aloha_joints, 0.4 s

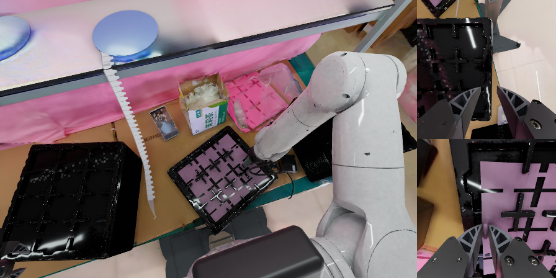R joints 22 -74 -88 -113 -36 3 8, 321 -223 35, 11 4 -99, -37 93 0, 8. L joints 90 67 -34 -115 -22 -41 -28, 172 506 303, -2 -1 -100, -96 26 1, 41. Camera 121 32 872, 38 -12 -92, -29 -96 0
[1.576, 1.169, -0.600, -2.005, -0.387, -0.709, -0.481, 0.52, 0.387, -1.295, -1.533, -1.974, -0.635, 0.044, 0.137, 0.10]

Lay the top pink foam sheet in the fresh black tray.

[1.576, 1.169, -0.600, -2.005, -0.387, -0.709, -0.481, 0.52, 0.386, -1.293, -1.535, -1.973, -0.637, 0.046, 0.136, 0.38]
